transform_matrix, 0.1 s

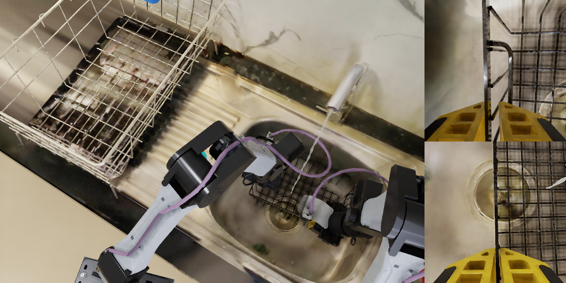R 278 -177 -101, 20 46 -86, 97 -20 11, 3. L 381 -12 -103, 32 7 -94, -20 -97 -14, 8. Camera -85 10 922, 46 11 -88, 23 -97 0
right matrix: 0.125 0.973 0.196 0.278 0.863 -0.204 0.463 -0.177 0.490 0.111 -0.865 -0.101; gripper: 0.003
left matrix: 0.925 -0.198 0.323 0.381 -0.231 -0.971 0.067 -0.012 0.300 -0.137 -0.944 -0.103; gripper: 0.008

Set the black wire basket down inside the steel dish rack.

right matrix: 0.116 0.972 0.203 0.278 0.862 -0.200 0.466 -0.177 0.494 0.121 -0.861 -0.076; gripper: 0.000
left matrix: 0.927 -0.208 0.314 0.379 -0.242 -0.967 0.074 -0.011 0.288 -0.144 -0.947 -0.078; gripper: 0.001
